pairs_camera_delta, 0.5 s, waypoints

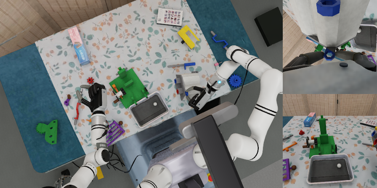R 220 -1 1192, -73 -28 62, 0 91 41, 19, tips -11 75 129, -9 119 135, -17 87 82, -34 86 77, -53 91 74. L -262 -21 1040, -85 -52 -9, 32 -66 68, 21, tips -5 72 133, -4 118 140, 7 85 85, 25 87 81, 44 93 78. Camera 1385, 0 -11 -99

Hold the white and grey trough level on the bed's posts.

R: position x=-123 y=-2 z=-90 rotation rx=-16.9 ry=-22.9 rz=+20.9 grip=-19 thumb thumb_x=+0 thumb_y=+0 thumb_z=+0 | L: position x=+26 y=+25 z=-12 rotation rx=+0.7 ry=-33.9 rz=+23.0 grip=-1 thumb thumb_x=+0 thumb_y=+1 thumb_z=+0 index index_x=+0 index_y=+0 index_z=+0
